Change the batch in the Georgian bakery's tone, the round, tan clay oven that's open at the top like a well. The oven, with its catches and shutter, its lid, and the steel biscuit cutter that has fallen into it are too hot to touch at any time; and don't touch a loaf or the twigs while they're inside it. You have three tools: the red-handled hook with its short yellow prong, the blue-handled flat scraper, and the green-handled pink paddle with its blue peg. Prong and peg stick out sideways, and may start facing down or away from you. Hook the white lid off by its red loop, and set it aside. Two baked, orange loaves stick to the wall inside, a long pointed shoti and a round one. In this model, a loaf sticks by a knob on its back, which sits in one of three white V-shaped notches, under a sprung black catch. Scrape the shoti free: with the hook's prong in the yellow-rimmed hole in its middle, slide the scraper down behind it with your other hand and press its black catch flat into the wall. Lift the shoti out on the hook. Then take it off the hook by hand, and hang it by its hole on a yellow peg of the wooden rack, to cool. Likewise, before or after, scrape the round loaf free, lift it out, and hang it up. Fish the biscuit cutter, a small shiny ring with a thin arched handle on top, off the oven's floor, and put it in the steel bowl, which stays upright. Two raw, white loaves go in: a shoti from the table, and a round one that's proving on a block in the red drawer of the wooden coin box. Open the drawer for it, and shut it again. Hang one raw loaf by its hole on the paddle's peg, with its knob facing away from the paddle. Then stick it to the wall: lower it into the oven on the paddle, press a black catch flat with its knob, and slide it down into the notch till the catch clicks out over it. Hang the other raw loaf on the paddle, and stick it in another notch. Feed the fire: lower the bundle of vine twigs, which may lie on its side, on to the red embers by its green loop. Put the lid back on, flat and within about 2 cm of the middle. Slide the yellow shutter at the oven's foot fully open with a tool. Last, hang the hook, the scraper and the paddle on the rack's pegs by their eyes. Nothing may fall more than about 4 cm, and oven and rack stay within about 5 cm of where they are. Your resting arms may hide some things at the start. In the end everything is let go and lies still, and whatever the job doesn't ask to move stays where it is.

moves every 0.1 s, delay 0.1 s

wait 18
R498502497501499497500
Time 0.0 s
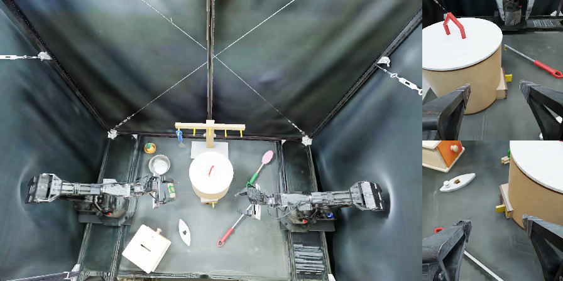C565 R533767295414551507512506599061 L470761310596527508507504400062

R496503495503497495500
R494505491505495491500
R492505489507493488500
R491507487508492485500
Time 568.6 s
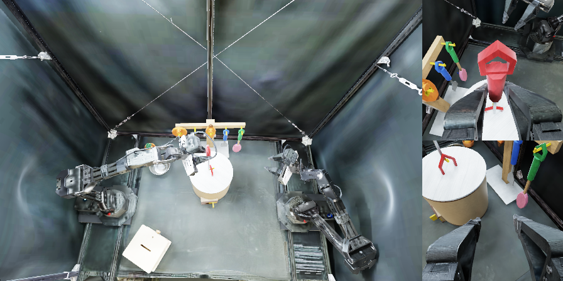C565 R567737333427552544552500586038 L506711333583550523525502403017

R498502500 L500511500
R498502500 L500511500
R498502500 L500509500
R498502500 L499506500
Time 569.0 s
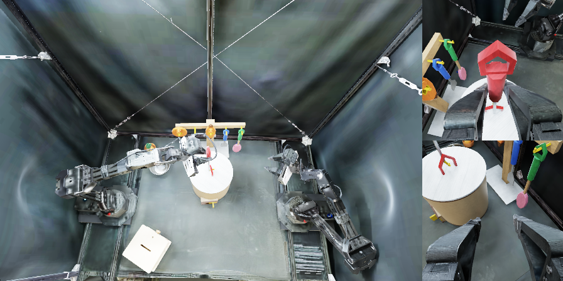C565 R567737333427552544552500585038 L506713333583550523526502403017

R498502500 L499504500
R498502500 L499503501
R498502500 L499503501
L500502501
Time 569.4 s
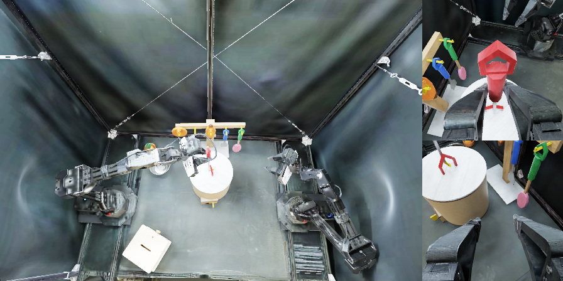C565 R567737334427552544552501586038 L506714333583550523526502403017

L500502500
L500502500
L500502500
L500502500
L500502500
L500502500
L500502500
L500502500
L500502500
L500502500
L500502500
L500502500
L496502499
L492502498
L488502497
L488502497
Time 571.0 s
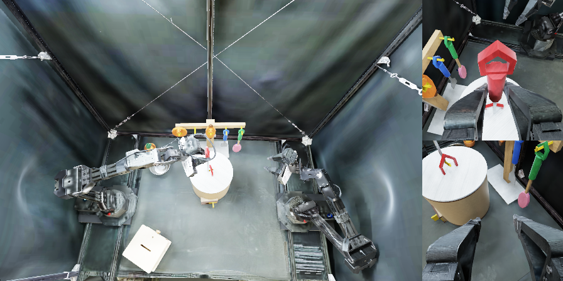C565 R566737333427552543552502586038 L504714333583551523526501403017

L490502498
L492502497
L493503497
L492503498
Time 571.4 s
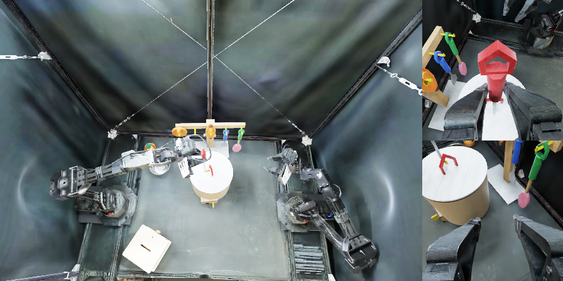C565 R566737333427552543552502586038 L501714332583551523526501403017

L495502498
L498502499
L500502501
L500502502
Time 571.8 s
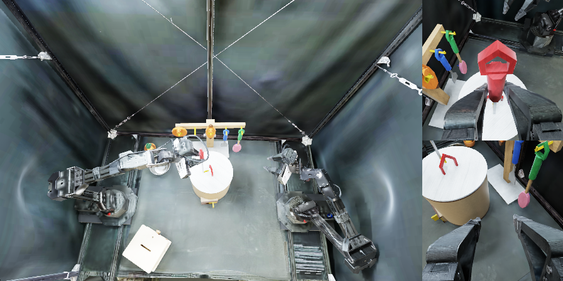C565 R566737333427552543552502586038 L499714332583551523526501403017

hold
hold
hold
hold
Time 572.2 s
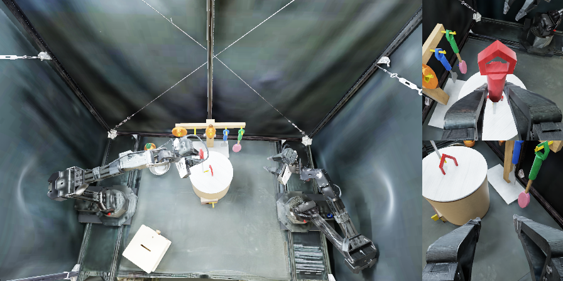C565 R566737333427552543552502586038 L499714332583551523526501404017

hold
L497489499501500499490
L493478499
L492473491501503499490
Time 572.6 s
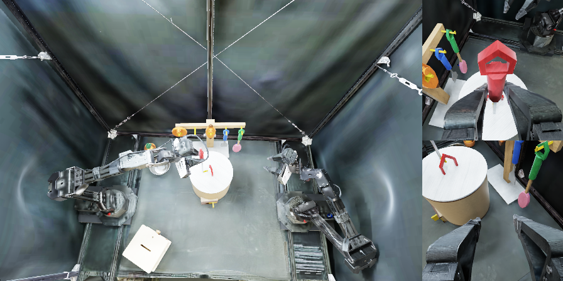C565 R566737333427552543552502586038 L498713332583551523526501404017

L493474484501506499490
L497482473501511500490
L502487464501515501490
L509495457501520502490
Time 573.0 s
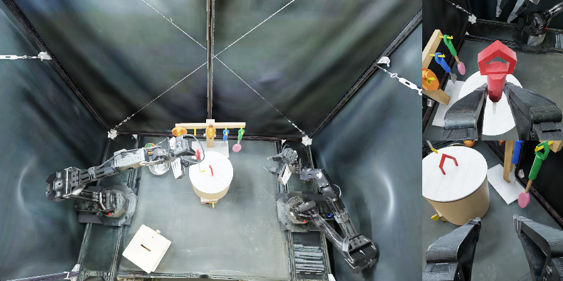C565 R566737333427552543552502586038 L496708326584552516516504401017

L514500454501522503490
L511502468500515502490
L511501468499515501490
L510498464500518501490
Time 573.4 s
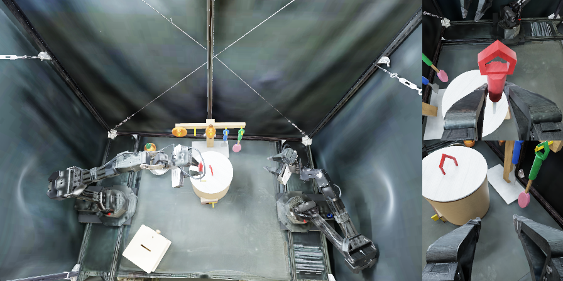C565 R566737333427552543552502586038 L499708315584554500496506400017

L512499458500522501490
L513500456500523500490
L516505459499523500490
L518508460499523500490
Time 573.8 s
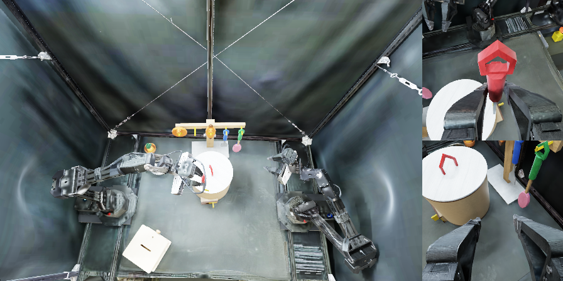C565 R566737333427552543552502586038 L503710302581555479470509405017

L520514464499523501490
L522518467499523501490
L522525475500522501490
L521530482500521502490
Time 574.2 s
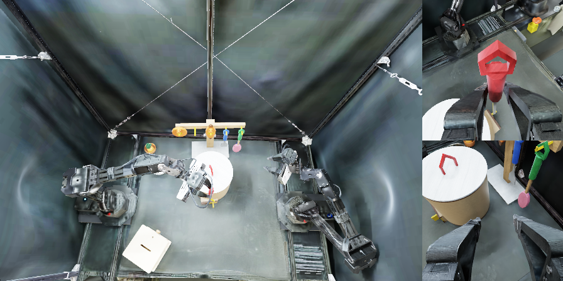C565 R566737333427552543552502586038 L509717292572557460445510417017

L514519489500514501490
L511520494500512502490
L511525496500515501490
L509523496500513501490
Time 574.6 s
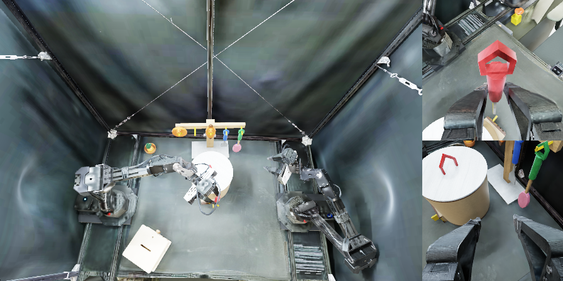C565 R566737333427552543552502586038 L514728289561560448430511429017

L507526498499513501490
L507528498500515501490
L506527499500514501490
L505528501500513502490
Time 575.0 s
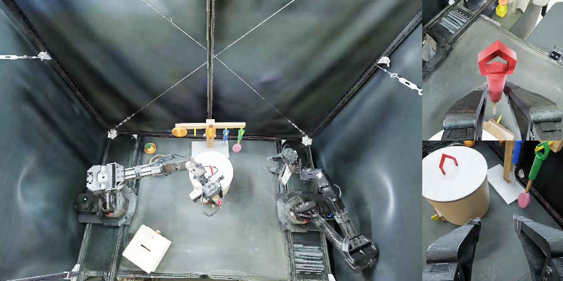C565 R566737333427552543552502586038 L517740289551562440419510442017

L503527503500513501490
L502523502499511501490
L500519501499507501490
L499515498499505501490
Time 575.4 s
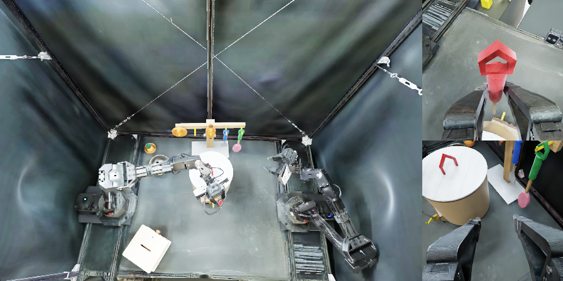C565 R566737333427552543552502586038 L518750291542564436412510453017

L498513497498504501490
L496513496498503502490
L497507497
L497505497
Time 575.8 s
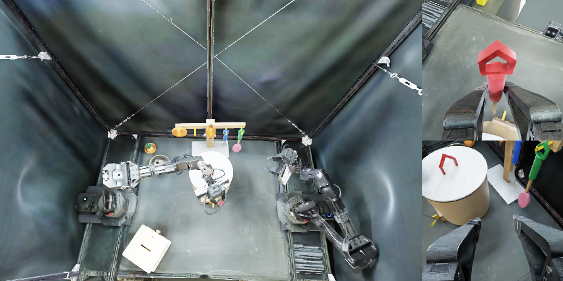C565 R566737333427552543552502586038 L517755291539565435411509456017

L498505497
L498506497
L498506497
L498506497
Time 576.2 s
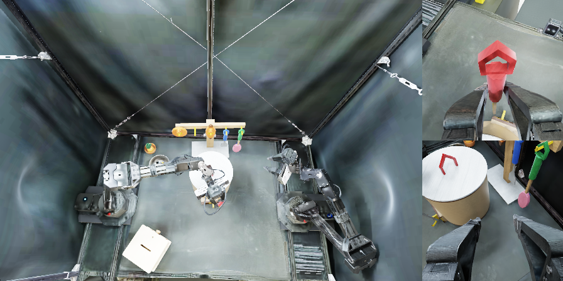C565 R566737333427552543552502586038 L517758291538565435411509456017

L498503497
L498500497
L499497497
L500495497
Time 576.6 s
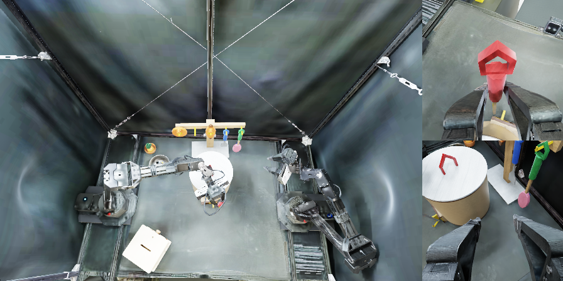C565 R566737333427552543552502586038 L517759291538565435411509456017

L500495497
L500495497
L500494497
L500494497
L500494497
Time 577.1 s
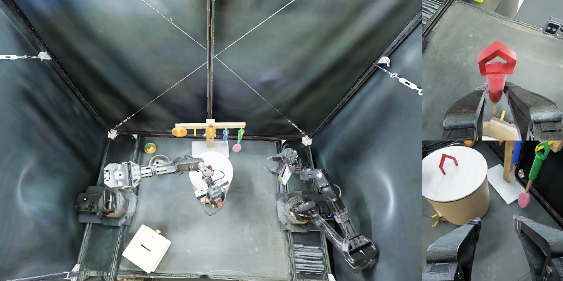C565 R566737333427552543552502586038 L517759291538565434410508456017

L500496498
L500496499
L500497499
L500497499
L500498499
L500498499
L500498500
L500498500
L500498500
L500498500
L500498500
L500498499
L500498499
L500498500
L498500500501500498490
L496502499
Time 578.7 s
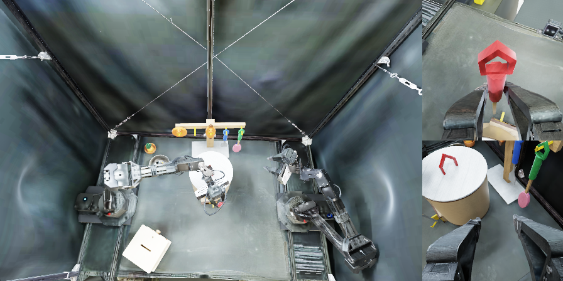C565 R566737333427552543552502586038 L517758291538564434411508456017

L492507498500500498490
L489511497
L486508497
L484504496
